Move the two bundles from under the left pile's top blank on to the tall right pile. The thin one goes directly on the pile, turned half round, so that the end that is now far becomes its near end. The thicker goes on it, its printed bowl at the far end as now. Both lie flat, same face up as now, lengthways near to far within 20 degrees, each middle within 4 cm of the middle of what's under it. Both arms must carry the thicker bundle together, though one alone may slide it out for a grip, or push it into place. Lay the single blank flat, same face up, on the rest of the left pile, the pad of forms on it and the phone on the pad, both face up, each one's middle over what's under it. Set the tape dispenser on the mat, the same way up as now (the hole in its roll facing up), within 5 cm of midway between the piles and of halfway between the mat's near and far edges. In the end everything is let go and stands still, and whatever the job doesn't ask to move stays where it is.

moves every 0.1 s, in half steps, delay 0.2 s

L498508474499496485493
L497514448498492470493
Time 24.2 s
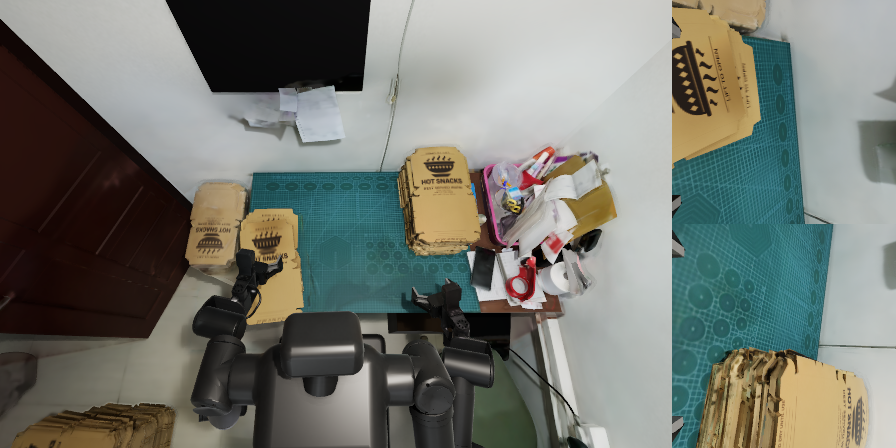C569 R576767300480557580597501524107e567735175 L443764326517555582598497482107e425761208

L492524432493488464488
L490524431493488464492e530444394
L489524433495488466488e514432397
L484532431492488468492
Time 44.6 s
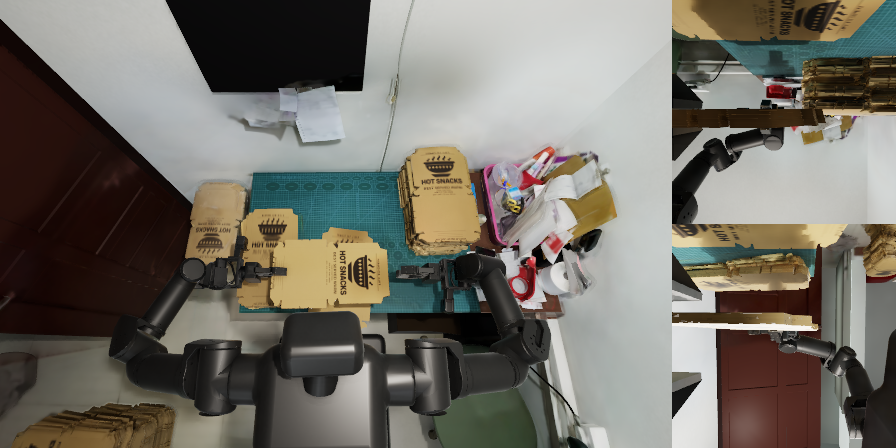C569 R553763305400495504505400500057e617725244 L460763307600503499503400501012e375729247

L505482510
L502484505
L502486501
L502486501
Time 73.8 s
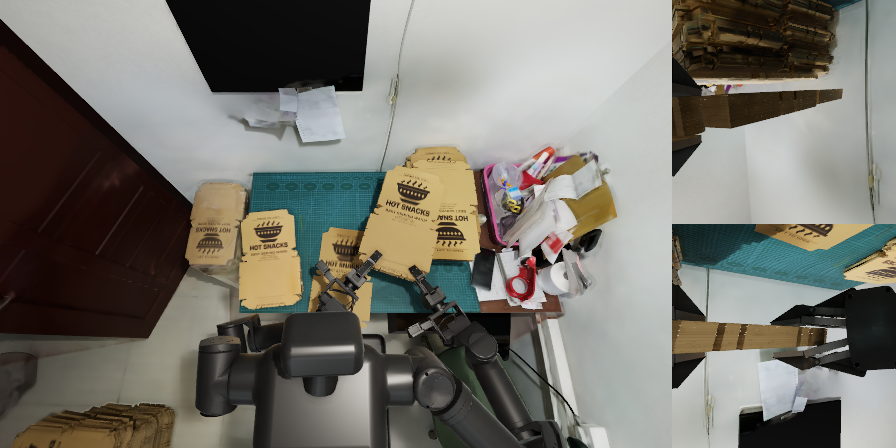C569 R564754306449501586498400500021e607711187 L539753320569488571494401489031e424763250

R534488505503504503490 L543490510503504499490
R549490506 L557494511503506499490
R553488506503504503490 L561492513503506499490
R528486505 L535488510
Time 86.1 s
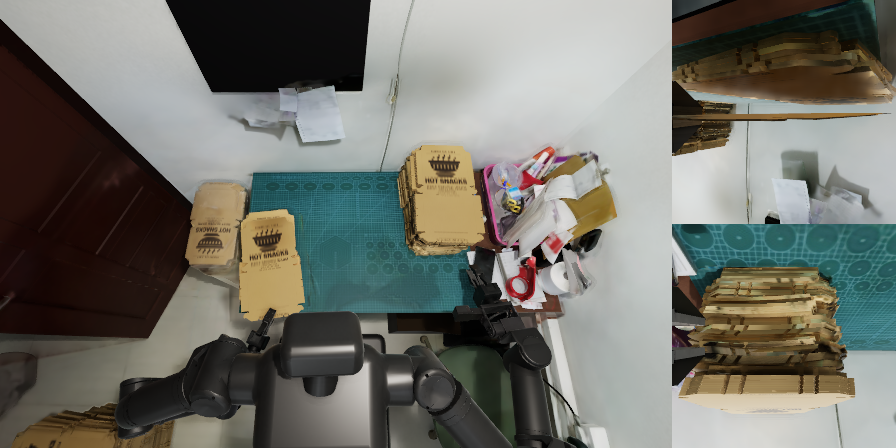C569 R617768309487543589500410543018e605711185 L444796280540502592499400503002e377729212

R545502492482502496500 L494524500
R545502492482502496505 L497508501
R560508485469506498505
R542500493480504497500
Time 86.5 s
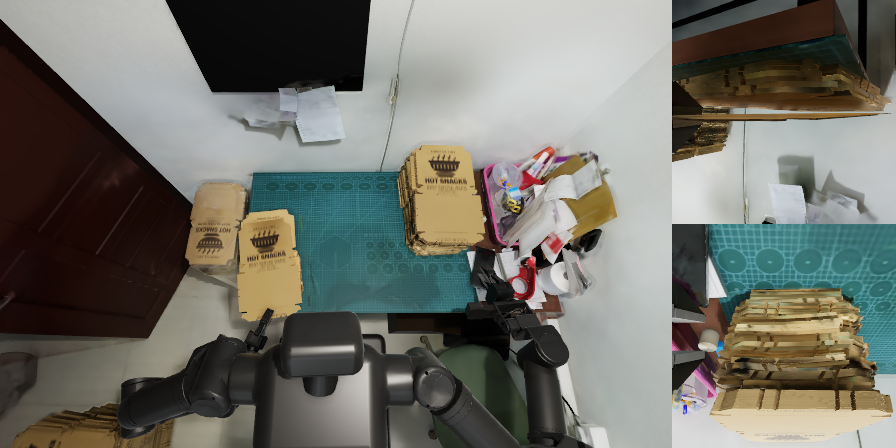C569 R627769307490557582500418557024e609707188 L442800280539503592499400503002e378730212

R544500494482504498505
R560508485471506498505
R545500492482502496500
R542502493480502497506
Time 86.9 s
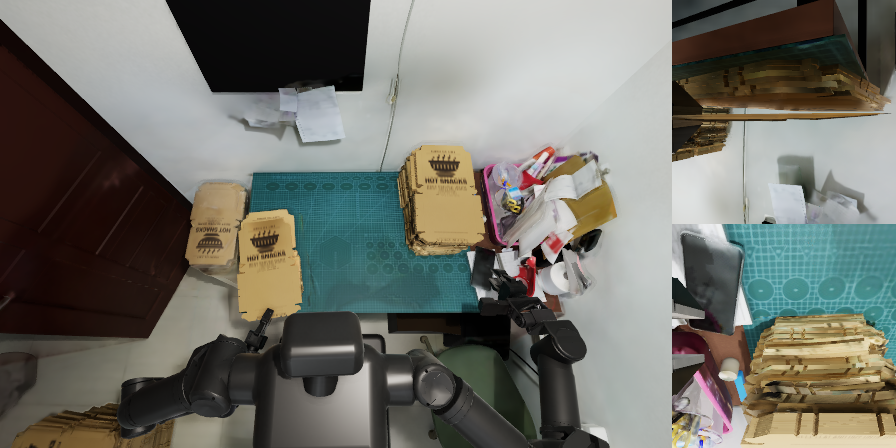C569 R639771304494573568502432573031e614702193 L442800280539502592499400503002e378730212

R558508486469506498505
R544500496482504498500
R544502494482504498505
R560508485471504498505
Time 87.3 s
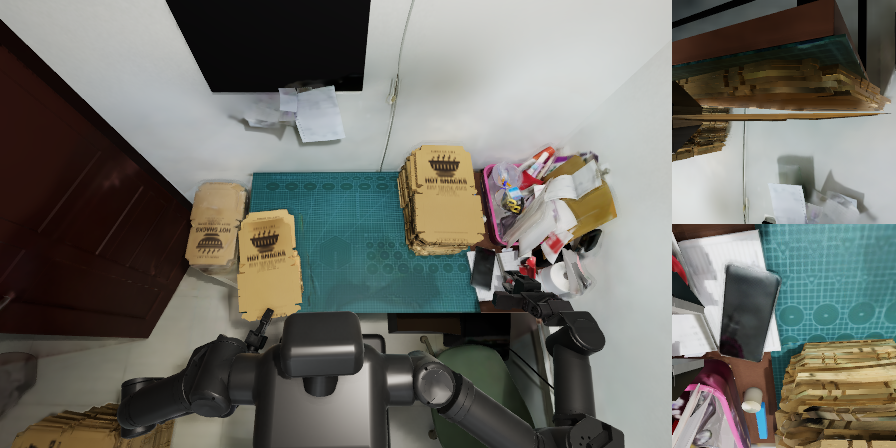C569 R647772302496582557503443582036e618698199 L442800280539502592499400503002e378730212

R542500495482502498500
R538502494484504497505
R544506490477504499505
R544502494480504497500
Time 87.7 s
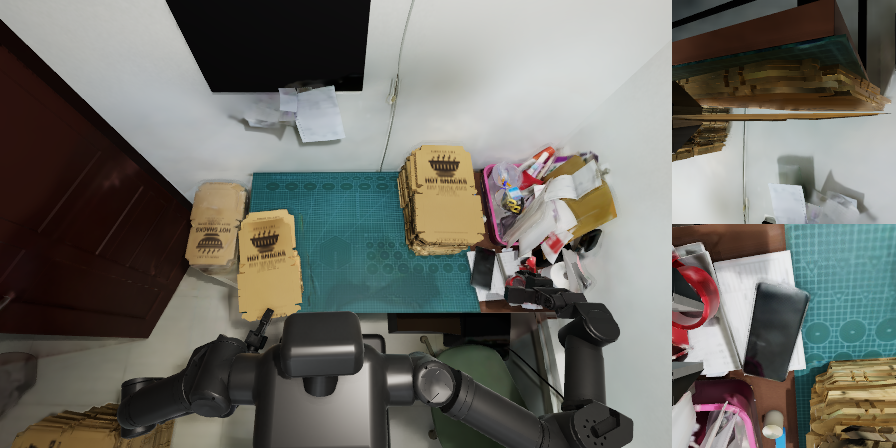C569 R657773299499590544505456590042e621696206 L442800280539502592499400503002e378730212

R524500498490502499500
R518500498492502499505
R522502497487502500505
R522500499490502499500
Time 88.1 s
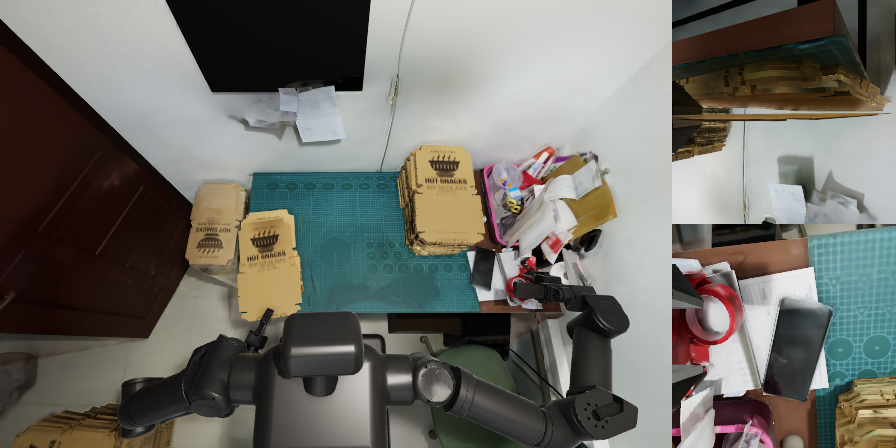C569 R664774297501594533507467594046e623695213 L442800280539502592499400503002e378730212

R517500500492500499500
R513502498494500500500
R511500499494500500500
R508502496494500500500
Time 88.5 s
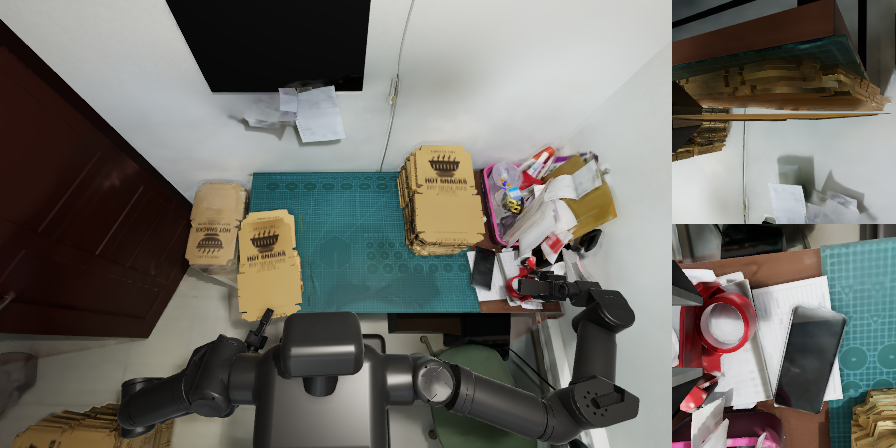C569 R668774297501597526508474596050e625694218 L442800280539502592499400503002e378730212

R506502500496500501500
R507502498496502501500
R509502499494502498500
R504502499
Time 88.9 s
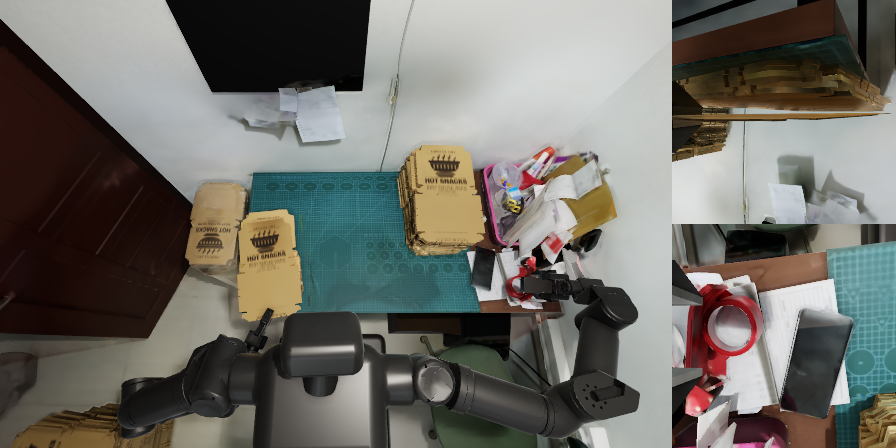C569 R670775296502597522509478597050e625694220 L442800280539502592499400503002e378730212

hold
hold
hold
Re498528495
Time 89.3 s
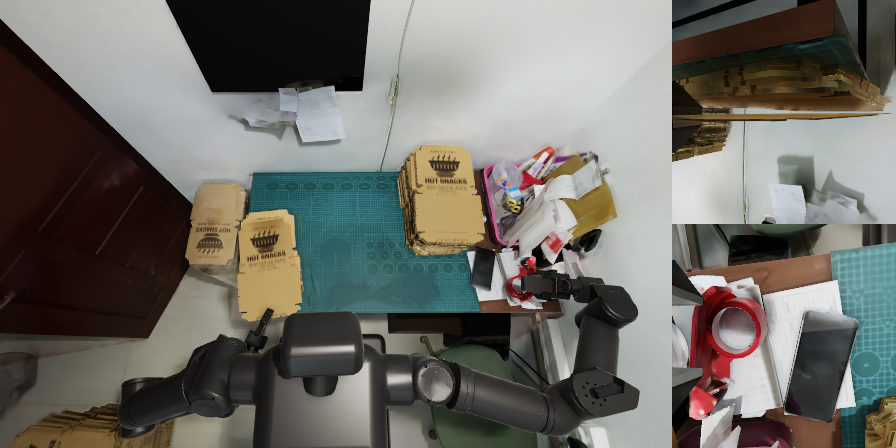C569 R671775296502598521509479597050e625695221 L442800280539502592499400503002e378730212

Re493558489
R497496509505500504500e490564492
R497498509
R499512489
R497526472487498500500
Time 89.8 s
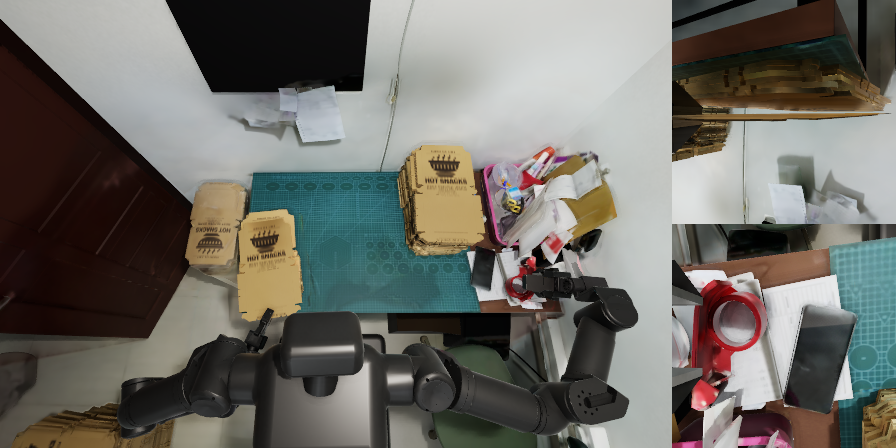C569 R671772299502597524509476597050e624701220 L442800280539502592499400503002e378730212

R497520478492498499500
R498510489
R496504499
hold
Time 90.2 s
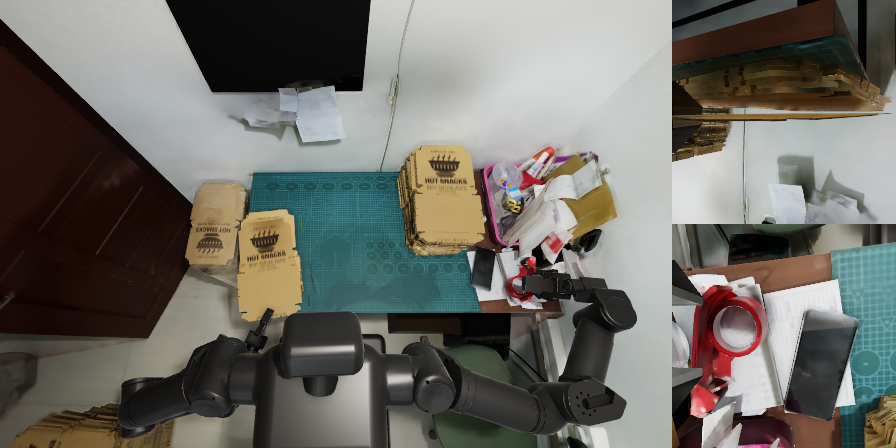C569 R671774296502598522509478597050e624703219 L442800280539502592499400503002e378730212

hold
hold
hold
hold
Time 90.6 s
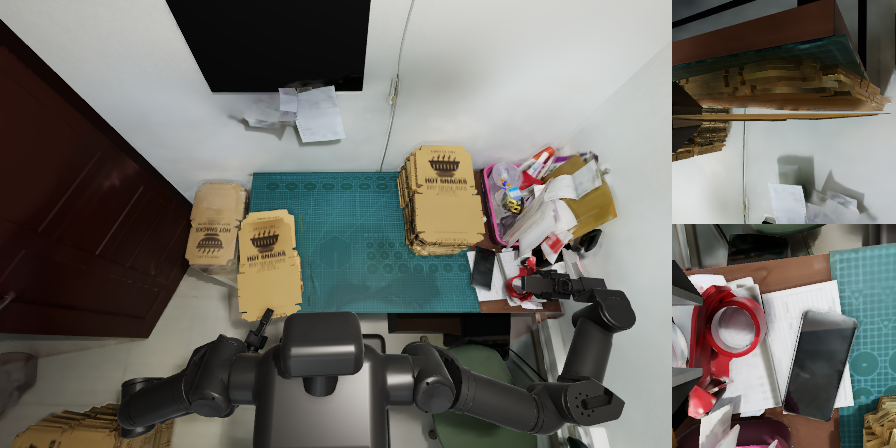C569 R671775296502598521509478597050e624704219 L442800280539502592499400503002e378730212

R496516494493514502500 L500500500500500500539
R489530490488526504500 L500500500500500500539
R480536489488530504494 L500500500500500500529
R480534489488530504494 L500500500500500500511
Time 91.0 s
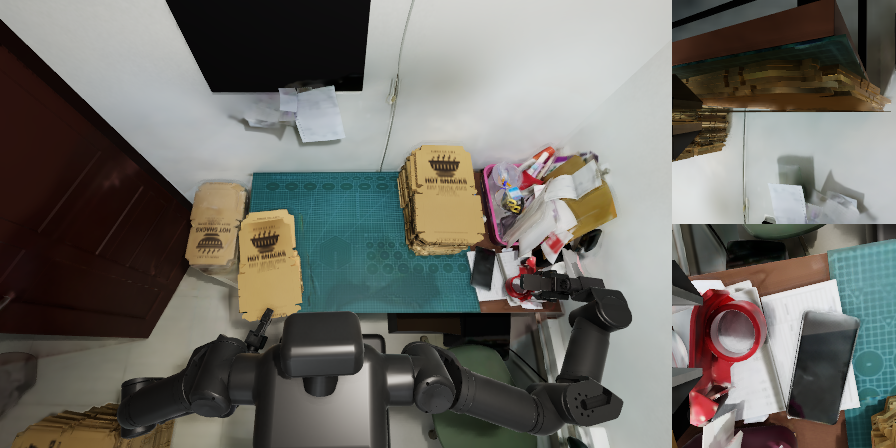C569 R670778295503599517519483597050e623704219 L442800280539502592499400503030e378730212

R480534489487528506492 L496504492490500505500
R482534490485530506495 L494510485480500508500
R486536493489526502495 L491506459485500506500
R486536497490518503500 L485500440
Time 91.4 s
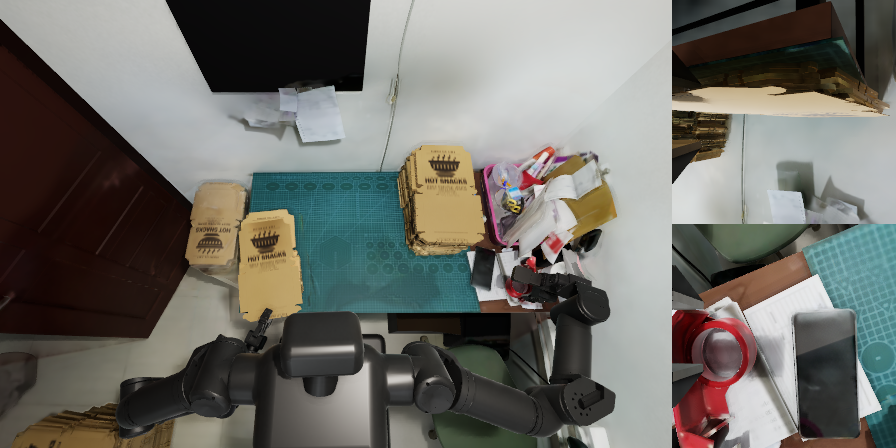C569 R667785292502600506542494591042e623706218 L441801279538510592503401510040e377729212

R492522497495510502500 L490504456
R500520500 L489500464
R500526500 L488490460
R501526498498502499500 L489492458
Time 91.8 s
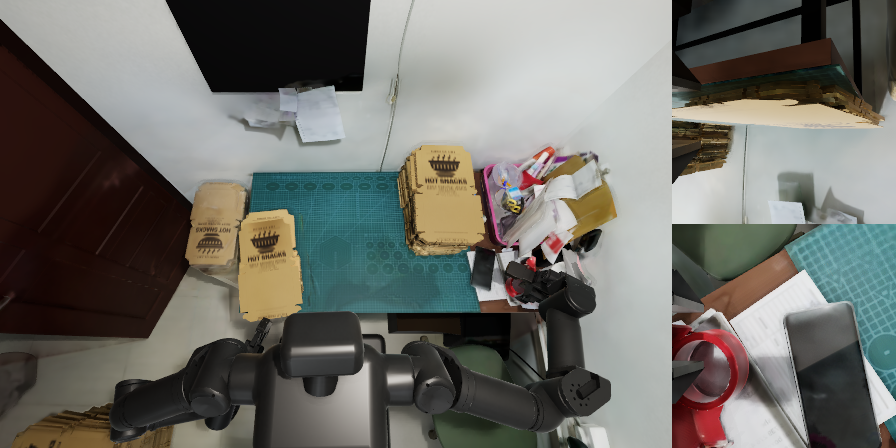C569 R665791292501600503549497587039e624706221 L439801271538512592503401511040e375725210

R502520501 L493488470
R502516501 L494482481
R502512501 L496482486
R502510501 L498486489
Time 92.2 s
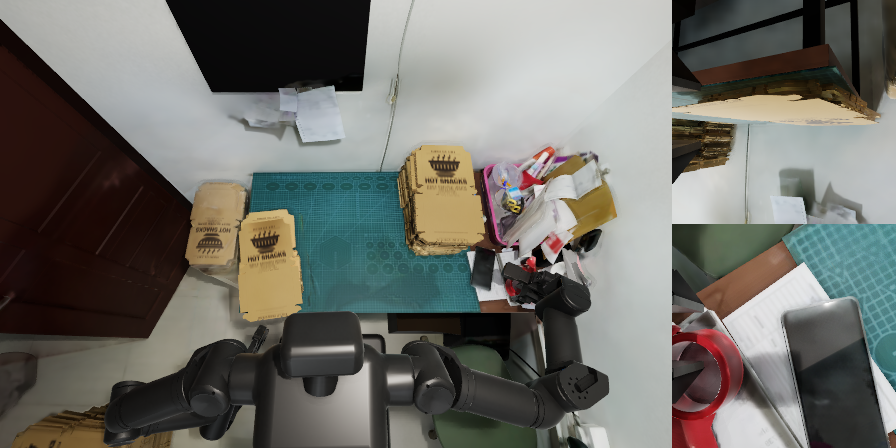C569 R665795292501600502549498587039e624706222 L438799265538512592503401512040e374723210

R501508503 L497488490
R502506501 L497490490
R502504501 L499492491
R502504501 L498492493
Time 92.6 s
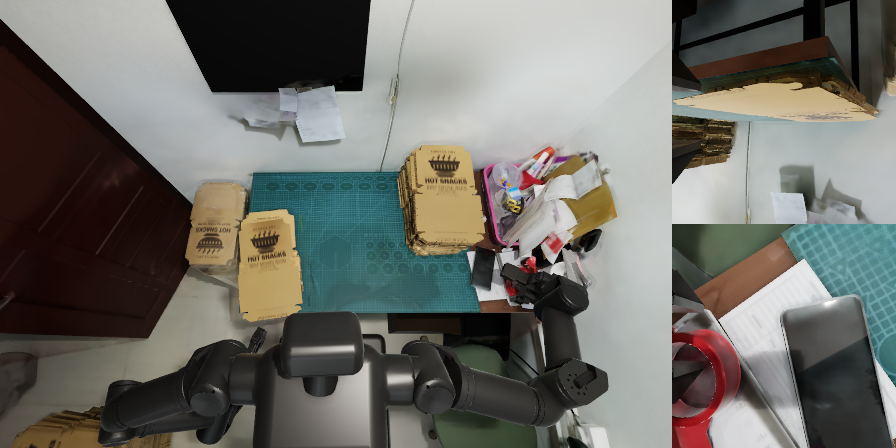C569 R665797291501600502550498587039e624706223 L437796263538512592503401512040e373720210

R501504503 L498490493
R501504503 L498492493
R501502503500500500461 L499496496
R502500501500500500461
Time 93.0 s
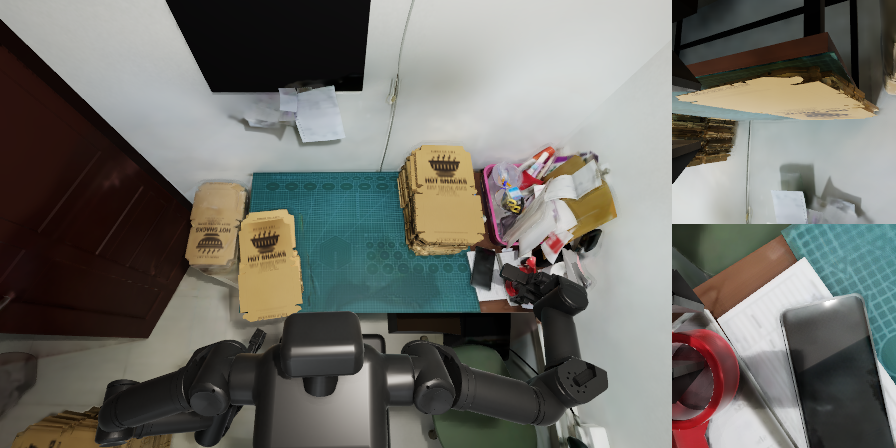C569 R665798291501600502550498587039e624706224 L437794262538512592503401512040e372719210

R502500501500500500475
R502500501500502500488
R501498503500502500488
R501498503500500500488
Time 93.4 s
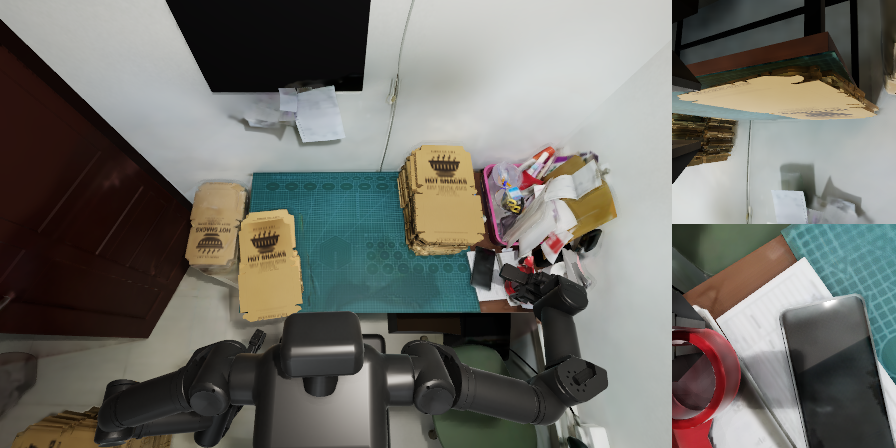C569 R665799291501600501550498587013e624706224 L437794262538513592503401512040e372719211

hold
hold
hold
hold
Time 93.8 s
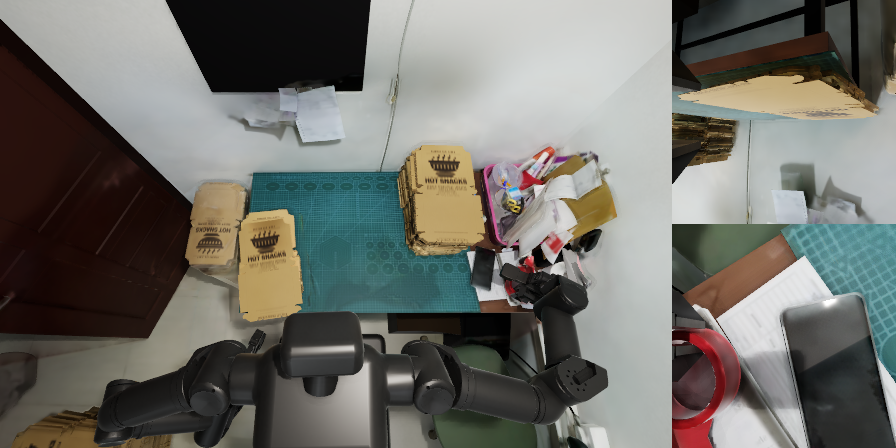C569 R665798292501600501550498587013e624706222 L437794261538513591503401512040e372719211

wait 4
R493490477
R488480456
R464482456502494501490
R443484470503486499490
R446488479502488501490
R446488486500486500490
